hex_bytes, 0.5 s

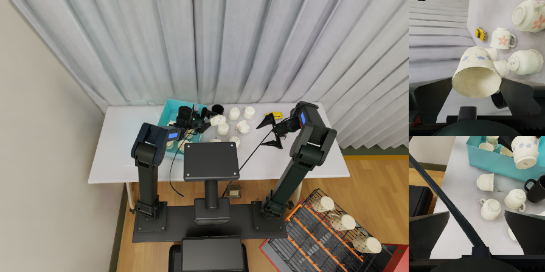R 265 785 414, -75 66 -2, -10 -8 99, 83. L 50 806 521, 84 35 41, -30 94 -19, 66. Camera 993, 0 88 47, 100 0 0

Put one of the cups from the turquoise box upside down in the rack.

AB5A0B8F979B96986900293B78B7A89ED94B516B55
